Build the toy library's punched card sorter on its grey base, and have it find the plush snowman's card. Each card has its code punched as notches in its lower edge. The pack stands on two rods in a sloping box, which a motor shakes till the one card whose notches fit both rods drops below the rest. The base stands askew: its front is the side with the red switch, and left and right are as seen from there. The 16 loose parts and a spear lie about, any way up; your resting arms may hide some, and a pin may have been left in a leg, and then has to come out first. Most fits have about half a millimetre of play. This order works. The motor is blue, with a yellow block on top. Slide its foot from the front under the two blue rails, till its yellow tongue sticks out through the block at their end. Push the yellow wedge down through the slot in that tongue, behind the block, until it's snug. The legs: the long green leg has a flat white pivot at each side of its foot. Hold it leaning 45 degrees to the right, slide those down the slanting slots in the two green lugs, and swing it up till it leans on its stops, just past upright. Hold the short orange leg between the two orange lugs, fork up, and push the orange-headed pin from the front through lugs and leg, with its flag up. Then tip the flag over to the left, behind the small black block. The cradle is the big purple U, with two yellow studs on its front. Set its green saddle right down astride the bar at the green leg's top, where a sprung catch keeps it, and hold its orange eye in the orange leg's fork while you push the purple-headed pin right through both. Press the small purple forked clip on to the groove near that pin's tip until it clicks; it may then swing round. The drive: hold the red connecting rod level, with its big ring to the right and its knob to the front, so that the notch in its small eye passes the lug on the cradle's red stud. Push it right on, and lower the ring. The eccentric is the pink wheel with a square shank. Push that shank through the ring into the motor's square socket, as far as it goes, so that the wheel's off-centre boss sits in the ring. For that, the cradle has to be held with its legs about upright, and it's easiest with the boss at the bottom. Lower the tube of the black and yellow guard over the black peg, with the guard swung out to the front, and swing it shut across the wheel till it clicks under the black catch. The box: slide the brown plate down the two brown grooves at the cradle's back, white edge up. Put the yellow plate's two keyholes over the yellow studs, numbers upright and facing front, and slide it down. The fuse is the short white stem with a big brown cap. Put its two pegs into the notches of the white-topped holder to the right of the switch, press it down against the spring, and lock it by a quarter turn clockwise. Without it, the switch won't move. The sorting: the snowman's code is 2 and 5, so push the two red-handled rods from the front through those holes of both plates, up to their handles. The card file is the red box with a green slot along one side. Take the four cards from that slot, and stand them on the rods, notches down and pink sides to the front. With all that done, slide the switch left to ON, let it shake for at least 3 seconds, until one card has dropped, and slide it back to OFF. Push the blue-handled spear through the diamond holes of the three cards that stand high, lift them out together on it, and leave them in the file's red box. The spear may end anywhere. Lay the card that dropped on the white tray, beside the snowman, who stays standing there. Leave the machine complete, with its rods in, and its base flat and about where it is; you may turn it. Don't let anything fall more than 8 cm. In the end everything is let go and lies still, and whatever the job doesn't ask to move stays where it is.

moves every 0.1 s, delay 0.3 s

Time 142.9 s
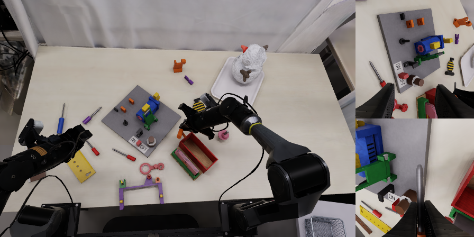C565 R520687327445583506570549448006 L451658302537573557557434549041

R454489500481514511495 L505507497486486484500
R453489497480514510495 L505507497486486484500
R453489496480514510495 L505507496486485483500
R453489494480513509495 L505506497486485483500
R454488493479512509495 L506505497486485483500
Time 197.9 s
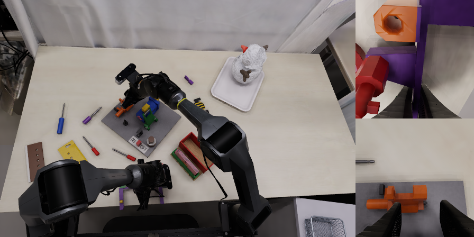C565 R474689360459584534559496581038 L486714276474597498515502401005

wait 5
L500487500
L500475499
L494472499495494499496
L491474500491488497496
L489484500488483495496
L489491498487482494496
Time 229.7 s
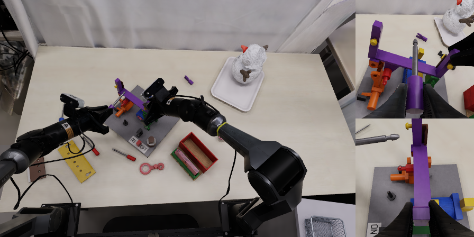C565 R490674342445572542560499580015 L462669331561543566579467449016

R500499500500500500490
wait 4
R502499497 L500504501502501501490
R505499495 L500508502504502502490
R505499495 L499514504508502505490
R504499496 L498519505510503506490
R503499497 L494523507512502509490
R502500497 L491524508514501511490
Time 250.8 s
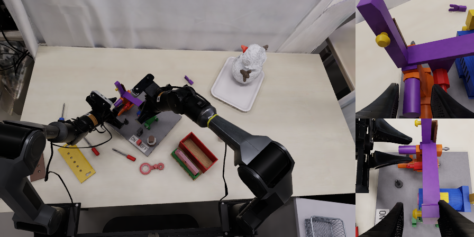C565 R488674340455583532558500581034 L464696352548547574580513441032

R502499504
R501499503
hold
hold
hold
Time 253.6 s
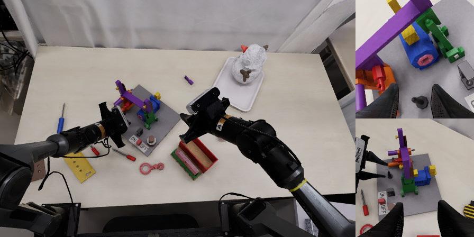C565 R523641318452567557574496567034 L474694334546565560542544420032

R527506476502507504500 L513499490502509510500
R531507473503507504500 L515498488503511511500
R530508474504507505500 L516499483503514514500
R529511474504507505500 L517499479503516516500
R520511483502505503500 L518498477504517518500
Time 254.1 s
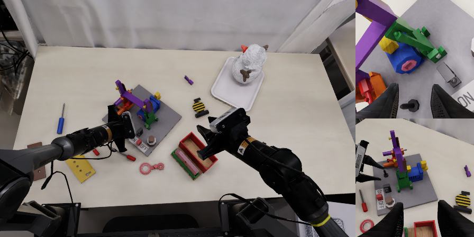C565 R536639307453558566581498559034 L479694329543571555521552417032

R510508492500503501500 L517498478504517518500
R504506498 L516497479504517518500
R502506499 L515496480504517518500
R501506499 L515496479504518518505
R501506498 L515497478504518518505
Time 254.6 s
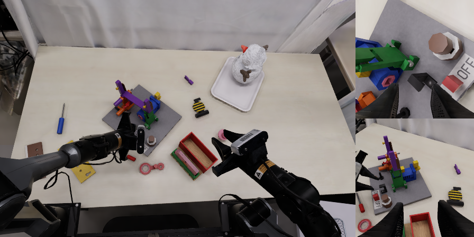C565 R542639302454553571583499555034 L485694321538577551491558419032

R501505499 L514499478504517518500
R501503499 L513500478504518518500
L512502479504518519500
L512505479503518519500
L511508479503517520500
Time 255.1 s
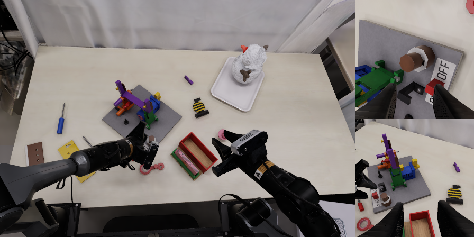C565 R542640302454554571584499555034 L491693312530584546457555428037

L510509479503517520500
L510511480503517521500
L510512481504517521500
L510512481504517521500
L510512481504517521500
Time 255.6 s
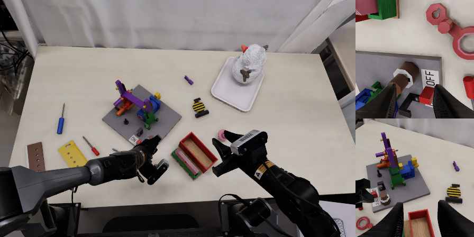C565 R543641302455554571584498555034 L495694303518588543428542444037

L510512481504517521500
L508511483504515520500
L505509487504512515500
L504507489503509513500
L503506491503508511500
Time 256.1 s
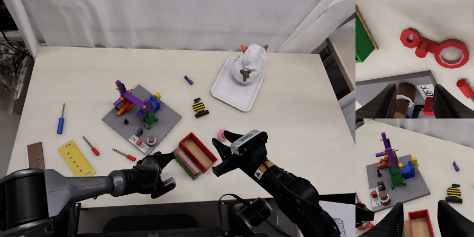C565 R543641302455554571584499555034 L500699296505590544409522465037

L504506491503508510500
L503505492503508510500
L502504495502505507500
L502504495502505507500
L502504494502505508500
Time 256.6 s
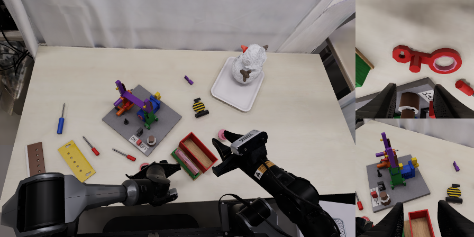C565 R543641302455554571584499555034 L502701292498588547403510476037

L502504493503506508500
L501503495502504506500
L501502497501503504500
L501502499501502503500
L500502499
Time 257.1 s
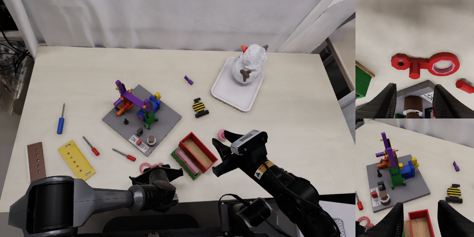C565 R543641302455554571584499555034 L503702290494587549402504481037

L500502499
L500502499
hold
hold
hold
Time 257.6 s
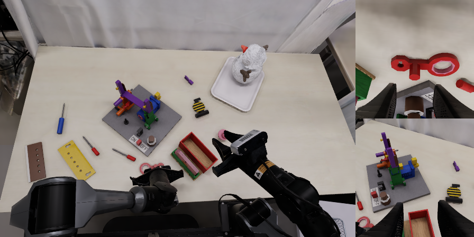C565 R543641302455554571584499555034 L503702290494587549402503482037

hold
hold
L499507505
L499513509500499499500
L499516511
L498517510
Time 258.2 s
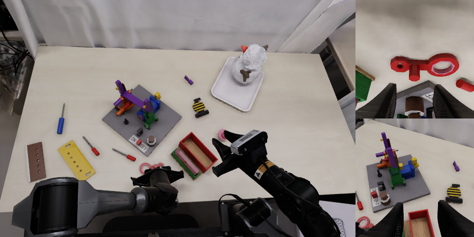C565 R543641302455554571584499555034 L503702290493587550401501483037

L497515509
L497513507
L498510506
L498509505
L497510505
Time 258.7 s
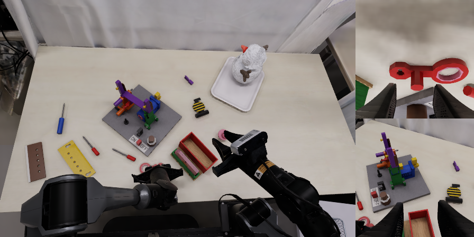C565 R543641302455554571584499555034 L503708293493586550401502484037

L497510505
L497509504
L497506503
L497505502
L497504501
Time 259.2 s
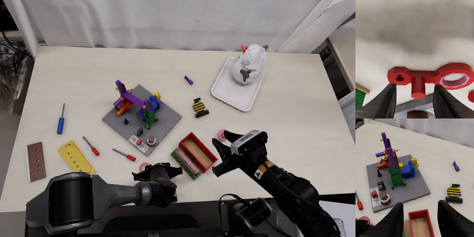C565 R543641302455554571584499555034 L503710295493586550401502484037

L497503501
L497503501
L497503501
L498502500
hold
